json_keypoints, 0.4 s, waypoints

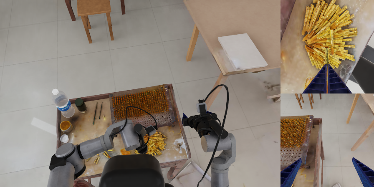R 455 -339 194, 79 11 -60, 13 -99 -1, 103. L 332 -61 65, 8 -25 -97, -86 -51 6, 4. Camera 6 -50 1248, 48 -2 -88, -6 -100 -2
{"right": {"points": [360.1, -351.5, 266.5, 447.3, -277.7, 194.8, 463.1, -400.1, 194.1]}, "left": {"points": [322.5, -31.7, 181.0, 322.0, -67.5, 65.8, 342.9, -55.0, 64.4]}}

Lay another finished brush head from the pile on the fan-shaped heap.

{"right": {"points": [360.2, -351.7, 266.6, 447.2, -277.7, 194.8, 463.2, -400.0, 194.1]}, "left": {"points": [319.8, -74.5, 162.2, 323.4, -110.3, 47.3, 340.4, -98.4, 46.0]}}
